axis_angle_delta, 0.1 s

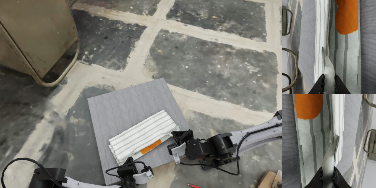R 138 -125 131, 77 39 -50, 49 13 86, 11. L 79 100 129, 85 -28 -45, -49 -12 -86, 12. Camera -118 107 939, 53 -15 -83, -27 -96 0

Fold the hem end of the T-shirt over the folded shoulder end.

right position: 0.0 0.1 -0.1; rotation: -0.01 0.07 -1.00 0.4; gripper: 0.0
left position: 0.1 0.2 -0.2; rotation: 0.79 -0.61 0.04 0.7; gripper: 0.0
